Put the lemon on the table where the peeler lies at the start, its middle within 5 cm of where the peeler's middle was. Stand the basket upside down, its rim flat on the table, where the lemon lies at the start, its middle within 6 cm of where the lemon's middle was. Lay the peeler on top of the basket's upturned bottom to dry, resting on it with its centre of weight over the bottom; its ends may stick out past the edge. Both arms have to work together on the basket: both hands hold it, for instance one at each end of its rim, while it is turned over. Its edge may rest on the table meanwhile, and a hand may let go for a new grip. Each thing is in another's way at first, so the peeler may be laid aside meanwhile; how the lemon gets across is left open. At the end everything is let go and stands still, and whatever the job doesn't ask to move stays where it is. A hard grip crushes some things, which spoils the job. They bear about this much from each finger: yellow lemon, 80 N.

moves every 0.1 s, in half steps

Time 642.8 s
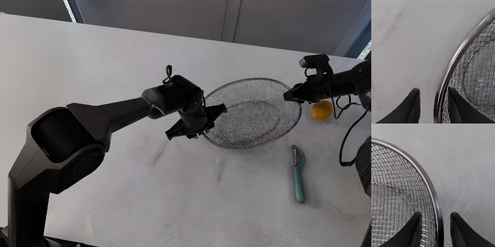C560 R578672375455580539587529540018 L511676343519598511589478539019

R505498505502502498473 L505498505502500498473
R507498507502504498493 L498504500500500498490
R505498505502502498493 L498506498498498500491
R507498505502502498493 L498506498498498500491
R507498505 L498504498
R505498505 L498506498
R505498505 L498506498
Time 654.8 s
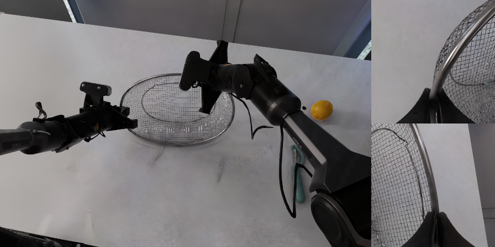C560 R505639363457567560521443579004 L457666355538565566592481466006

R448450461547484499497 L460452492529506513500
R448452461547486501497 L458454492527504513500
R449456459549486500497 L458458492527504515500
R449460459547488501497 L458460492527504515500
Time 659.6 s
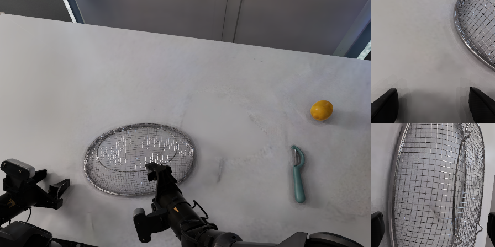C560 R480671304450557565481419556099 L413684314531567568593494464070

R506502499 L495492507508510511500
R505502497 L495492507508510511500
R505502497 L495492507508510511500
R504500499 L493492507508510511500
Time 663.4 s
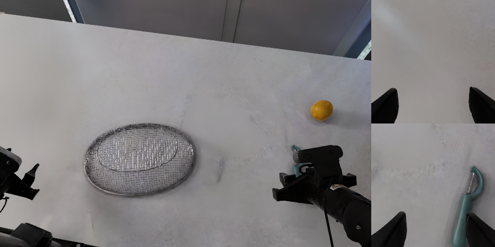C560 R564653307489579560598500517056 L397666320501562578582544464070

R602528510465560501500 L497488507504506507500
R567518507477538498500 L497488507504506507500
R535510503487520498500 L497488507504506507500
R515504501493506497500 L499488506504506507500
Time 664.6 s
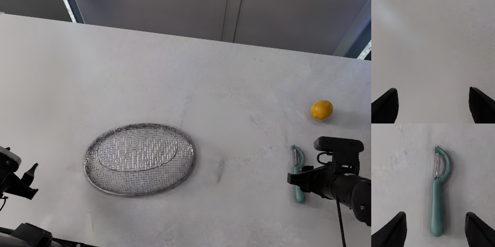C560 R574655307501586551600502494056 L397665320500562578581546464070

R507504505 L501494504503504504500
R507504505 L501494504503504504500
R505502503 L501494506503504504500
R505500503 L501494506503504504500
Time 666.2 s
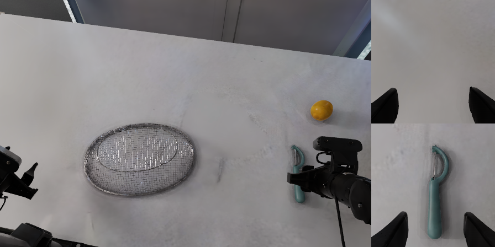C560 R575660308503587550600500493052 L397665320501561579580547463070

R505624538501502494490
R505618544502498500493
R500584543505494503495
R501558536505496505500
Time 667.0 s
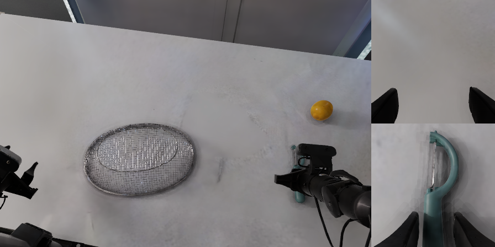C560 R576681315503587550600500494030 L397665321501561579580548462070

R501500506502498502488
R501500506502498502488
R499500504500500502488
R499500504500500500489
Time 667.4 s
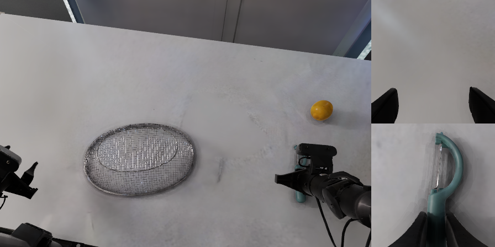C560 R576681316503586550600500494018 L397665321501561579580547462070

R499502504500500500490
R501502504500498500494
R500502502500498500494
R500500502500498500494
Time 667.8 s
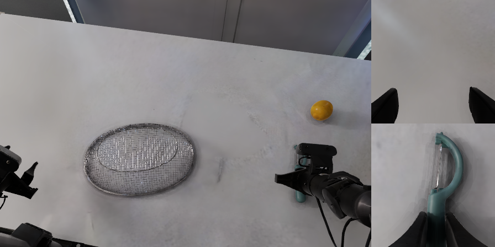C560 R576681316503586550600500494018 L397665321501561579580547463070

R498500502500498500504
hold
hold
hold
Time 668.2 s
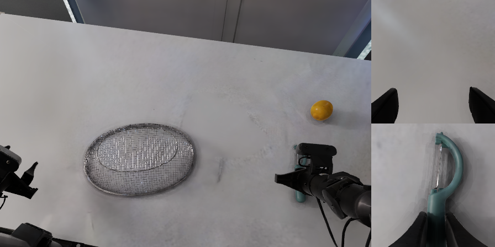C560 R576681316503586550600500494018 L397665321501561579580547463070

hold
hold
hold
R500478502502502498500
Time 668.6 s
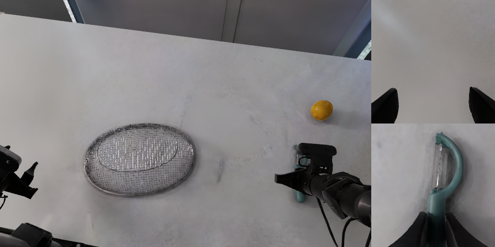C560 R576680316503587550600500494018 L397665321501561579580547463070

R500454502503504493500
R499406504504504489500
R495368505506504489500
R458364506504492497500
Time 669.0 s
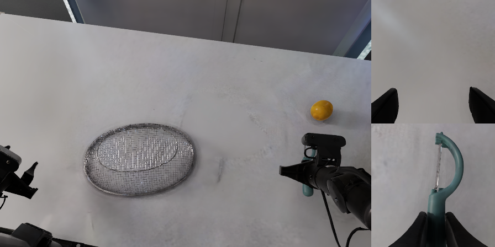C560 R577665317509585552599495491018 L397665321501561579580547463070

R425376505499478504500
R385416506495460507500
R361448509494452509500
R347476512493448507500
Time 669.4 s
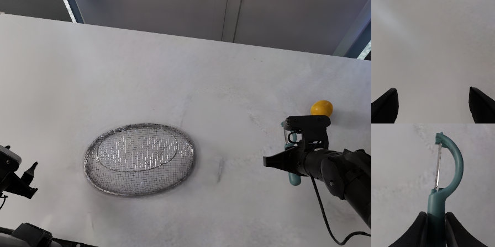C560 R559652319496586551599499511018 L397665321501561579580547463070

R346490514495448505500
R342498515496448503500
R342502515498448502500
R340500515500450502500
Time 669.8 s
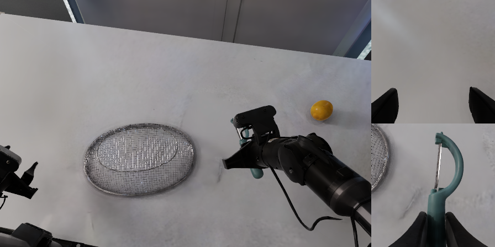C560 R533652321480587546592501539018 L397665321501561579580547463070

R340500515500452502500
R340500515500452500500
R340500515500452500500
R340500513500450500500
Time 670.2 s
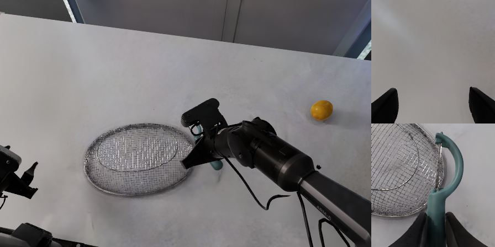C560 R507652325469587538578501562018 L397665321501561579580547463070

R339500511500450500500
R341500509502450500500
R342502507502452502500
R366524504502458502500
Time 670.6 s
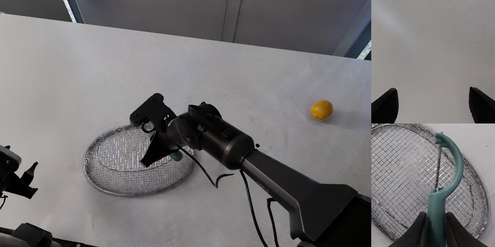C560 R481653327459587529559500581018 L397665321501561579580547463070

R391546503500466502500
R434556499500478500500
R469554500498488498500
R486528501500494500500
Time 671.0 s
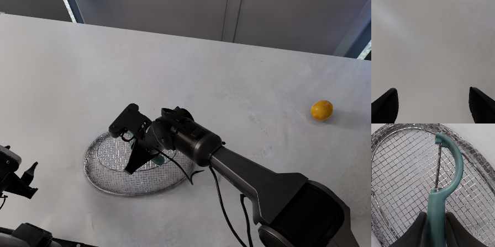C560 R471663326458588523549501587018 L397665321501561579580547463070

R489506504
R491498504
R490498502
R490498502
R492498502
R490496502
R492498502
R492498502
R492498502
R492498502
R492498502
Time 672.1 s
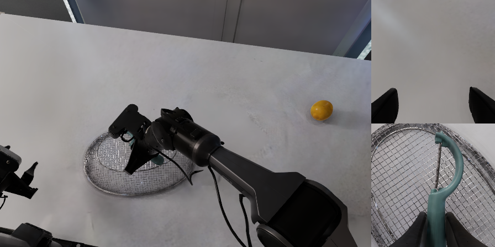C560 R470663327457587523549501587018 L397665321501561579580547463070

R492498502
R494498501
R496496501
R496496501
R496496501
R496496501
R498496500
R498496498
R498498498
R498498498
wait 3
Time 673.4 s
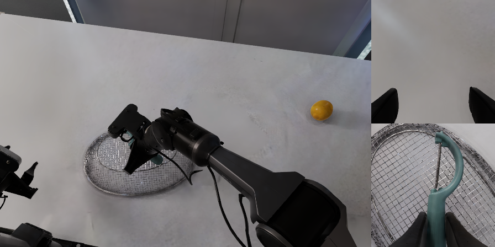C560 R470663327457587523548501587018 L397665321501561579580547463070

R498496500500500502523
R498498500500500500523
R500498500500500500513
hold
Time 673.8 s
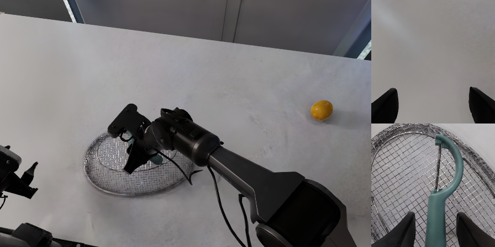C560 R469663327456587523548501587039 L397665321501561579580547463070

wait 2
R511470494
R522442487
R544408473503504504505
R564390465505508505505
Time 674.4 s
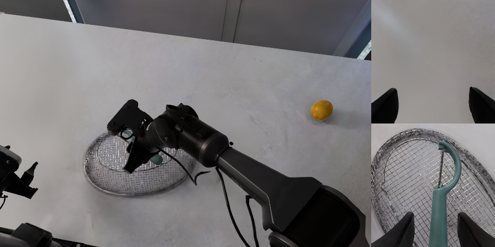C560 R472653324454585524548501588042 L397665321501561579580547463070

R593414453502516502507
R613444443499520496505
R628484434494524491506
R631504431494526491500
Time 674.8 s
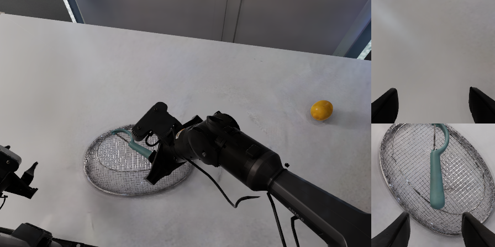C560 R489643314457586528556501583050 L397665321501561579580547463070

R633512431499528494505
R632510433502528498500
R626510436506530501505
R624510439509530502500
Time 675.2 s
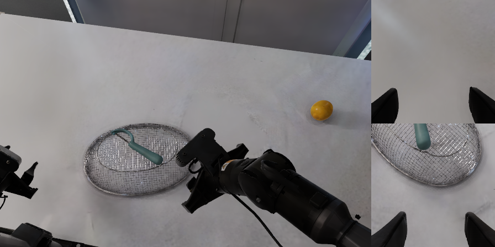C560 R510645301463586534568500573056 L397665321501561579580547463070

R604508449514528507500
R588506460517524513500
R553502479514516509500
R527500495507510505500
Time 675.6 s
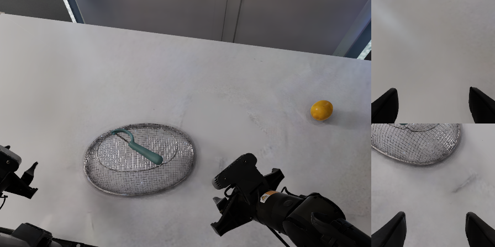C560 R522646294463582544576499566057 L397665321501561579580547463070

R513500502504506501500
R509500502
R507502503
R506502501
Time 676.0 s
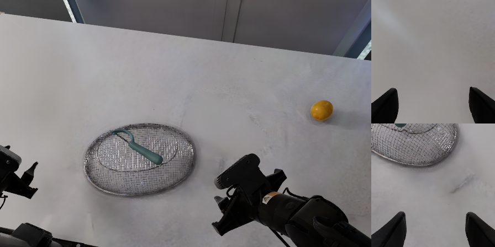C560 R523645294463581545577499564057 L397665321501561579580547463070

R506502501
R506502501
R506502501
R506502501
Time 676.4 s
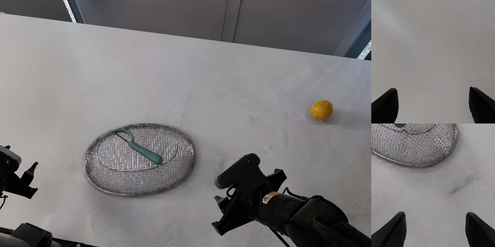C560 R523645294463581546577499564057 L397665321501561579580547463070

R506502501
R506502501
R504502501
R504502501
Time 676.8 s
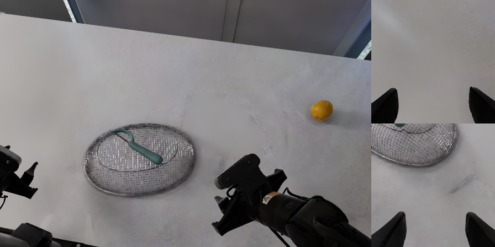C560 R523645294463581546577499564057 L397665321501561579580547463070

R504502501
R504502501
R504502501
R504502499
